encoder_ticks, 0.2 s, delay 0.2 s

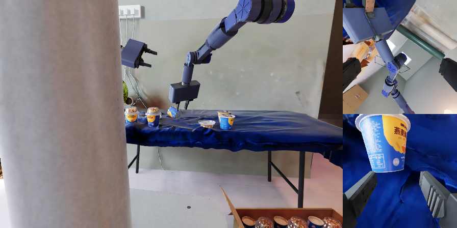R joints -25 96 64 -55 1 45 -10, 569 -78 65, 46 18 -87, 58 -80 13, 46. L joints 6 106 -97 -58 -56 85 -46, 538 75 319, 6 -96 -28, 63 -18 75, 81. Camera -411 -202 217, 97 18 -18, 18 -98 0
1759,3136,2773,1420,2055,2564,1929,46,2111,3256,950,1394,1408,3013,1526,81

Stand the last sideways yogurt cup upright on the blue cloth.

1766,3157,2760,1465,2039,2489,1914,46,2111,3256,950,1394,1408,3013,1526,82
